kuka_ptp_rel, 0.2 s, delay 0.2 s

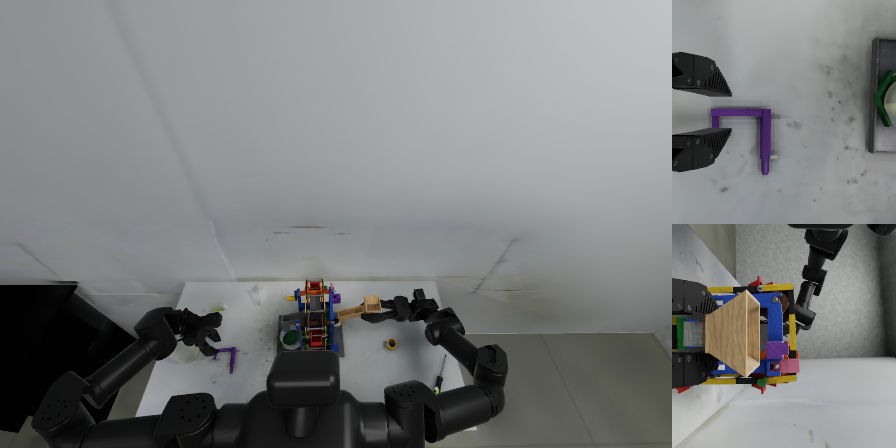R joints -42 -73 74 -88 -78 -31 78, 385 -194 204, -6 100 -1, 100 6 -4, 30. L joints -70 96 -85 -122 15 27 -64, 317 382 63, 2 -20 -98, -100 -8 0, 37. Camera -91 -56 1232, 67 -3 -74, -2 -100 2

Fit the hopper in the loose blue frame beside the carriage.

R: PTP_REL {A1 -0.14, A2 0.24, A3 0.17, A4 -1.56, A5 1.18, A6 0.30, A7 -2.26}
R: GRIP(0.0)
L: PTP_REL {A1 0.42, A2 -0.52, A3 -0.49, A4 0.27, A5 -0.08, A6 0.07, A7 0.99}
L: GRIP(22.0)
